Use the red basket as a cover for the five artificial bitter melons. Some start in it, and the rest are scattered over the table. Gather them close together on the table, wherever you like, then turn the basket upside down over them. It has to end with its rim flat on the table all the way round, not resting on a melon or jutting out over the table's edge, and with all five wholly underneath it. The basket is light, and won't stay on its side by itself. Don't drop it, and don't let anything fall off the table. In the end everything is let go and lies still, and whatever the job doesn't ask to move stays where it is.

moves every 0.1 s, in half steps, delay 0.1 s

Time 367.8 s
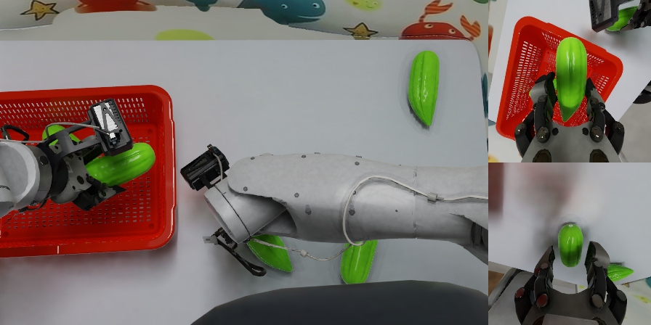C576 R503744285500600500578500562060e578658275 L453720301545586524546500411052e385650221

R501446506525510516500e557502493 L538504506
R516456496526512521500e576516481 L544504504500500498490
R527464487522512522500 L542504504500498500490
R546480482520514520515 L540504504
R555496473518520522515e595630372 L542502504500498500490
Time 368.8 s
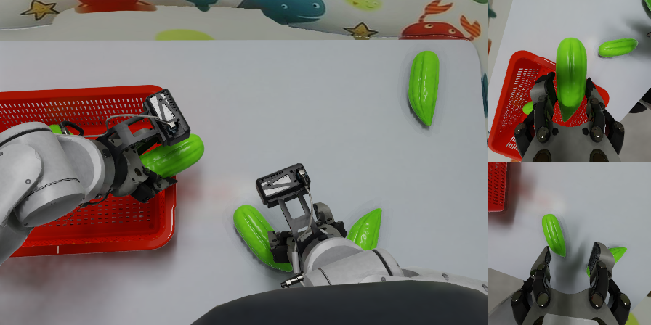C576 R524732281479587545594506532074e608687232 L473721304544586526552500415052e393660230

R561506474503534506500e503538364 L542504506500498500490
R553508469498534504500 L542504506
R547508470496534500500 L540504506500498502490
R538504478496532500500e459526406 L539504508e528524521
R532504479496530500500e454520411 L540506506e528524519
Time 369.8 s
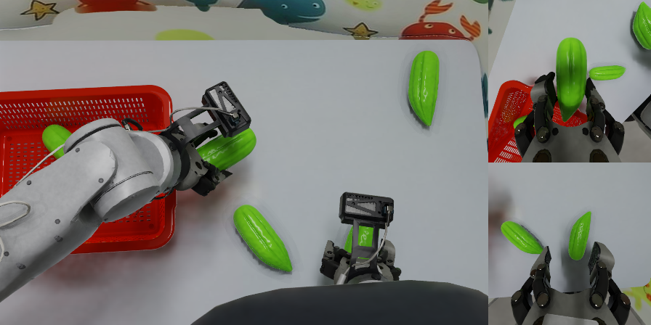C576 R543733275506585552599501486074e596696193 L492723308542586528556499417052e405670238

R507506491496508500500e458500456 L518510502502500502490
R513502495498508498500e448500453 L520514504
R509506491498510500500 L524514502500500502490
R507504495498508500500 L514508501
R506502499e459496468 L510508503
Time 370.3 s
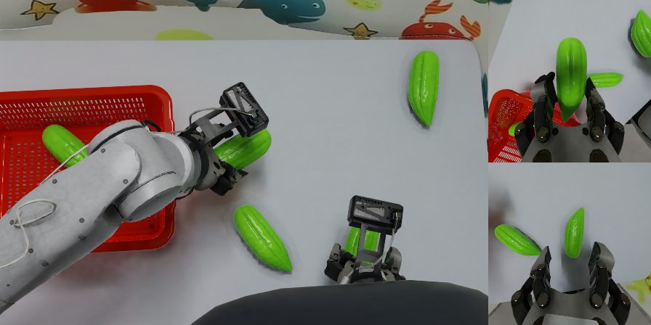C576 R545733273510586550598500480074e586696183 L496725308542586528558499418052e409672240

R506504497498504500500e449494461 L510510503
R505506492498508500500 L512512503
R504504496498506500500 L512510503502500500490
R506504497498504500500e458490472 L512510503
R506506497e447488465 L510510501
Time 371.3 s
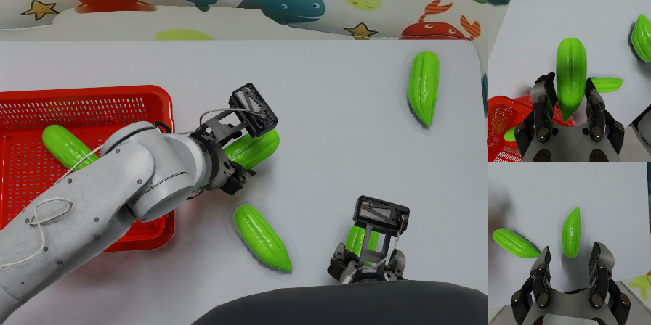C576 R546733273513586550597500475074e574694174 L499728309542586529558499419052e411673241

R502504498
R500504498
R500504498
hold
L508512501500498502490
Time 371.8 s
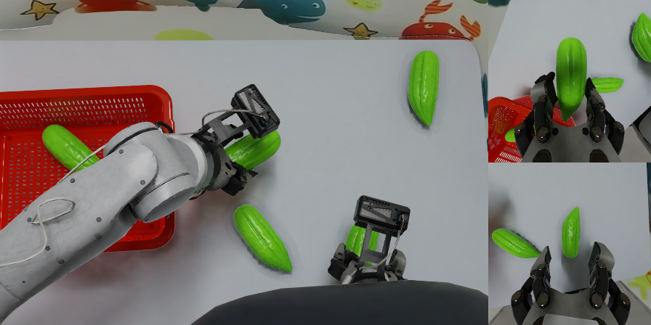C576 R547733273513586550597500475074e574694174 L499728309541586529558500419052e412674242

L518526504500496500490
Re487496493 L524534500
Re487496493 L518538498498498500490
L514538497498496500490
L512538497
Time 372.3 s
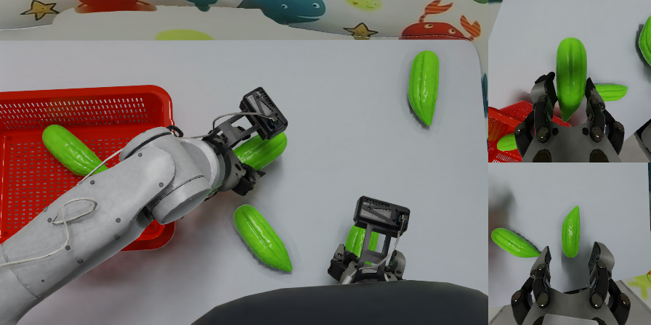C576 R546733272513586549597500475074e573694173 L503736310541586531561500420052e415676242

L508540497
L506540497
L505542494
L505542494
L503538494
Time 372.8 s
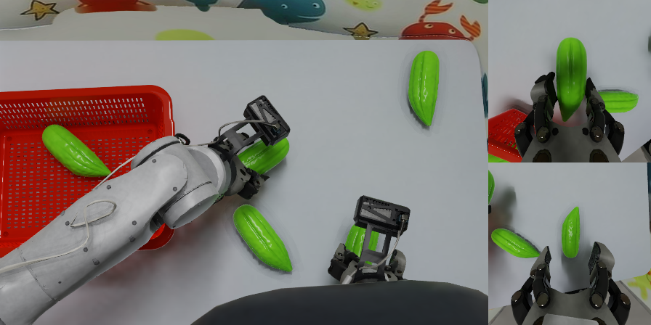C576 R547733273513586549597500475074e573694173 L504746310540586531561500421052e418679241

L502534496
L502528496e513514489
L503520494e511514491
L502514496
L502512498
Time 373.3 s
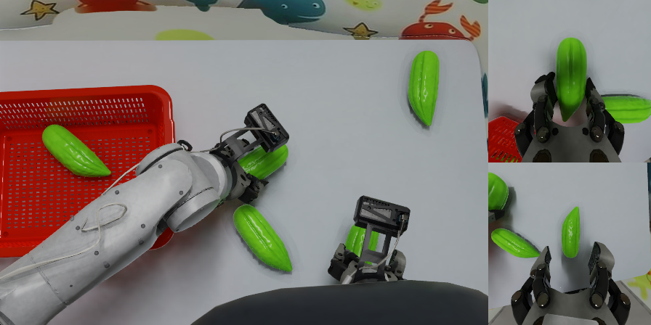C576 R547733273513586549597500475074e572694173 L504752310540586530561500421052e420681240

L502506498500498500514
L504504496500500500509
L504500496500500500507
L504500496
L502500496
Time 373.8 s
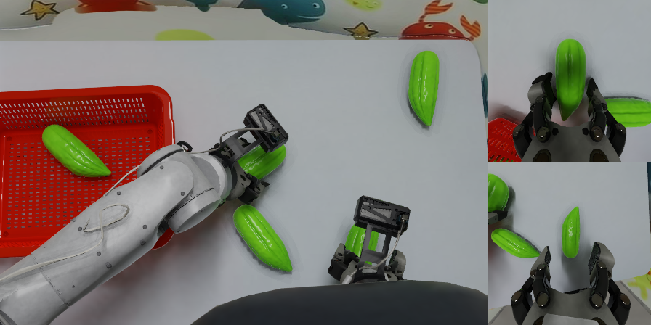C576 R547733273513586549597500475074e572694173 L504753310540586531562500421060e420681240

L505500494
L502470496
L500440498500498500500
L499424506502496498500
L495426508504480498500
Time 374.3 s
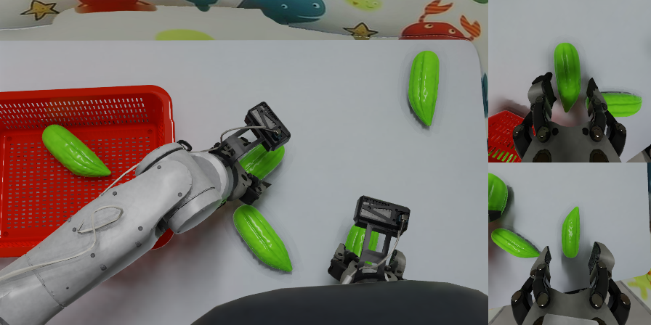C576 R547733273513586549597500475074e572694173 L504744309539586531563499422060e419680240

L489430507504466500500
L482434498504464498500
L474438500506464499500
L460450500506464501500e488504481
L452456501504464498500e486502481
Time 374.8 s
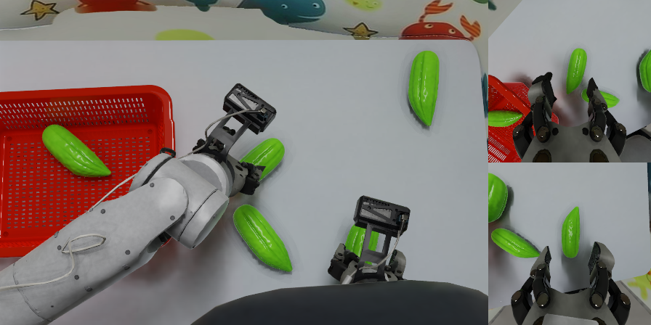C576 R547733273513586549597500475074e572694173 L498727311526585546585503448060e416680237

L442470500504464498515
L436478502506464501515
L434490498504464500510
L434494500504464498500
L432498500504462500500
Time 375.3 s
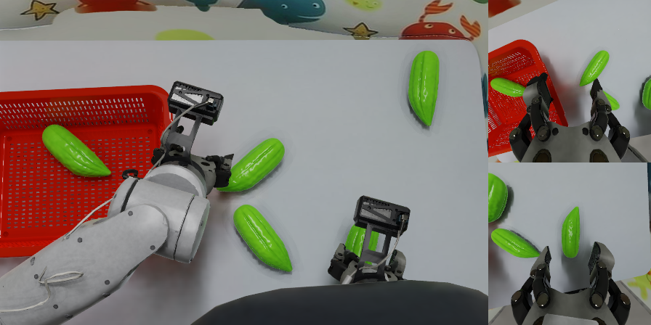C576 R547733273513586549597500475074e572694173 L481722311509582556598503480075e411680232

L432500500504462500500
L434500500504464500500e501516468
L432500500504462500500e508522463
L436504498502462496500
L434502500502462498500
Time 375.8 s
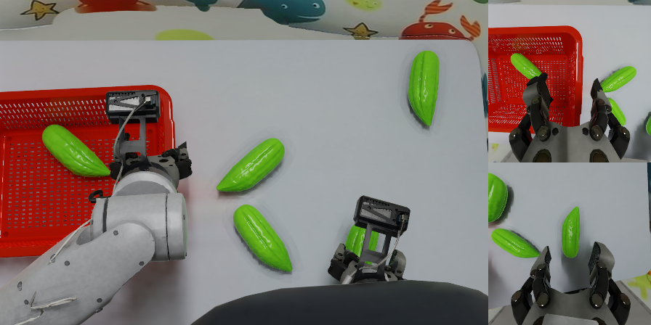C576 R547733273513586549597500475074e572694173 L461722312486580559598504519075e413684223

L432502500504462498500e549548446
L434508496504460498500e557546447
L432514494502460498500
L434514498502460496500
L460510498500476498500e595540457
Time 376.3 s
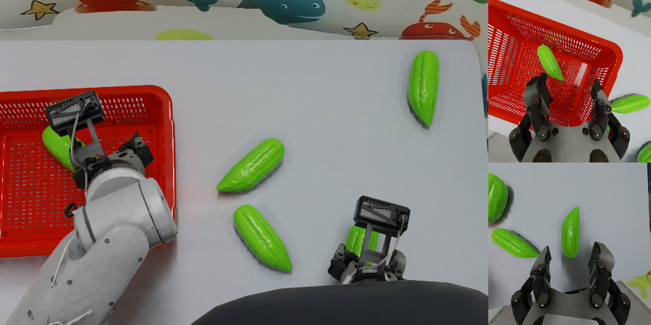C576 R547733273513586549597500475074e572694173 L445722313467577555588503548075e423692214

L469518493498478496500e573526471
L458514496502474498500
L458514498502476498500
L476508500500488500500e547510488
L480508500500490500500e561510488
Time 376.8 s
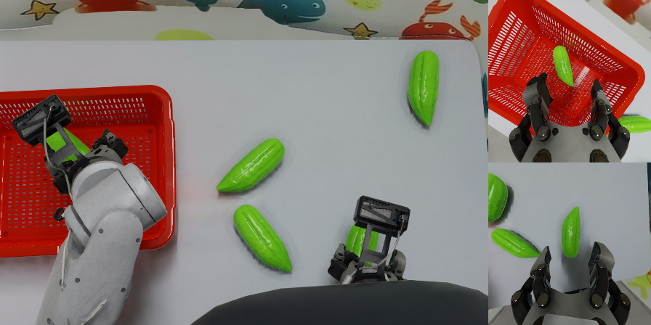C576 R547733273513586549597500475074e572694173 L437725312459577550578501563075e439697209

L484514496500486496500
L480514498500486500500
L484510500502490500500e547504494
L486506501502492500500e559504494
L488512495500490498500
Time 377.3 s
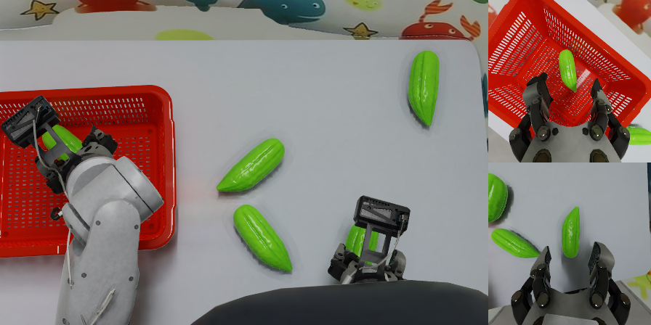C576 R547733273513586549597500475074e572694173 L433727312455576546572500570075e450698207

L486510497500490500500
L486508499500490500500e546498500
L492504501e558496500
L500506498
L498504498
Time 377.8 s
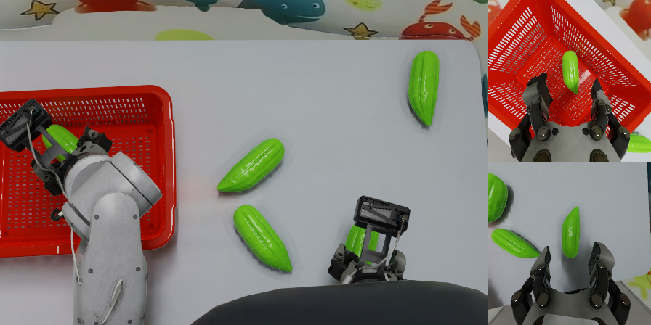C576 R547733273513586549597500475074e573694173 L431728312453576544568499573075e457698207

hold
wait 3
R502520504 L489526505499500490500
R503542508498498500500 L483552512496500478500
R507552509e477494492 L475560514494498473500e506498521
R509550511e467494489 L474556516496498474500e510496525
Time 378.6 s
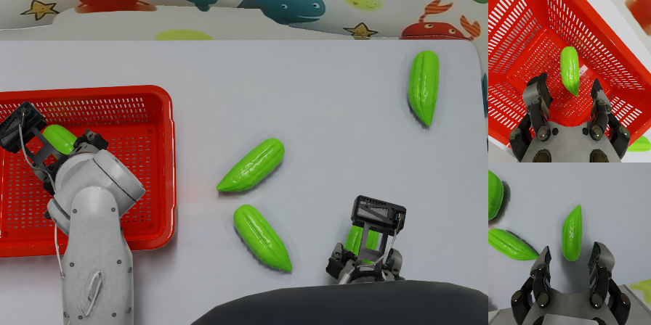C576 R547741275513586550597499477074e572694174 L428738314466584542568491573075e457698209

R502554504 L483560514498496484500
R503554508 L484560517
R505544511 L495556516
R505536509 L497548512
R504520504500500500460e490500501 L499526508500500498460
